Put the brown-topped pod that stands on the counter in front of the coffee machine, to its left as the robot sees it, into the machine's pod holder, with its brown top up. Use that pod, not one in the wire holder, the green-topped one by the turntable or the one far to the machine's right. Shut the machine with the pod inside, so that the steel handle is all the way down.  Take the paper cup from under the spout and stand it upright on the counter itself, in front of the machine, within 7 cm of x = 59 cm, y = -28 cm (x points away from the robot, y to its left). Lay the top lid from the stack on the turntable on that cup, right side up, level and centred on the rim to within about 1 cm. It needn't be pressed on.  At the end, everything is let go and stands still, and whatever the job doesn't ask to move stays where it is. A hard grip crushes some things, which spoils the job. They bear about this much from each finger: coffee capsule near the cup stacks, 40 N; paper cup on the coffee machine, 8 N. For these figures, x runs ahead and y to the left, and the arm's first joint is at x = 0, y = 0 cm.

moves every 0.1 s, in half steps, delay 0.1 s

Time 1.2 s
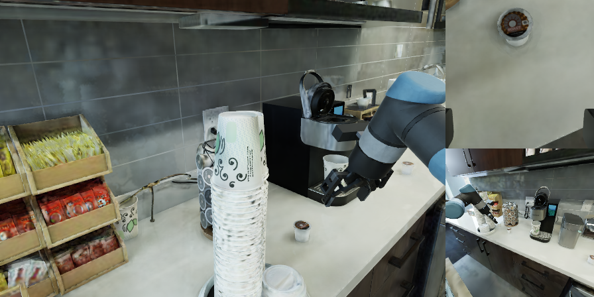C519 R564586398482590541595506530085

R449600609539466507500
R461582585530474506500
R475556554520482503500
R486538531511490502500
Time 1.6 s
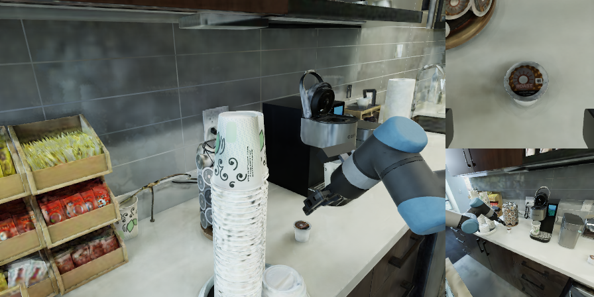C519 R556599415470579554588502547085

R493524515504494500500
R498514505
R501510502
R500508500
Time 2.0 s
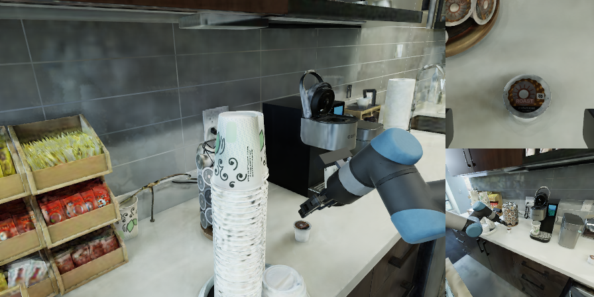C519 R555602418468576556587500550085

R502506499
R502504499
hold
hold
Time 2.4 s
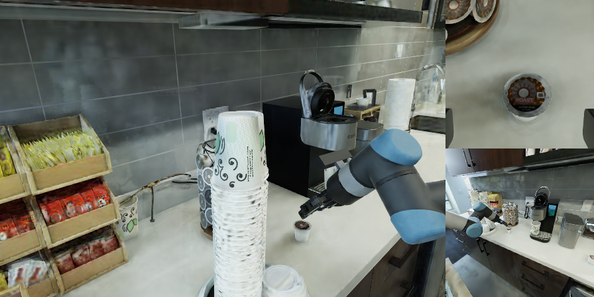C519 R555603418468577555587500550085

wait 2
R497516510
R495532521
R491554538
R485572552
R481578558
R476578560
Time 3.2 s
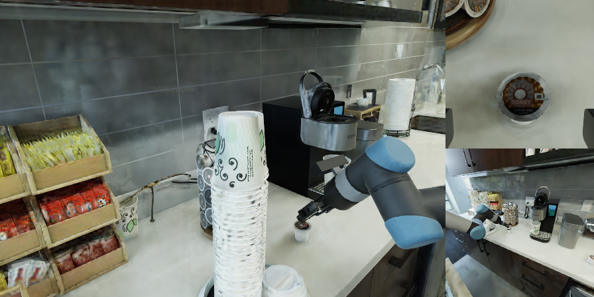C519 R555609421468577555587501550085

R474570555
R473562548
R479544536
R485526523
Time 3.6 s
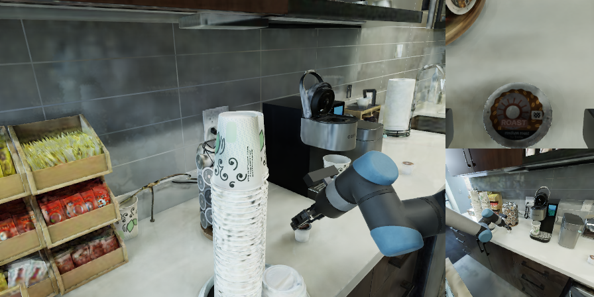C519 R552618428468577555587501550085

R489512515
R492504507
R493500505
R495498504
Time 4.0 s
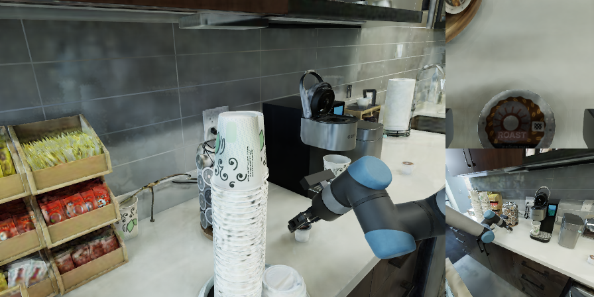C519 R551621430468577555587501550085

R494498502
R496498501
hold
hold
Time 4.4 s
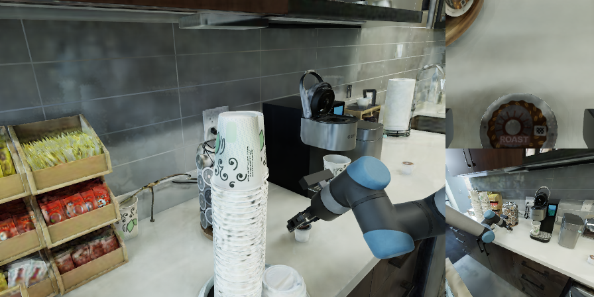C519 R550621430468577555587500550085

hold
hold
R502500499500500500460
R502500499500500500460
R502500499500500500460
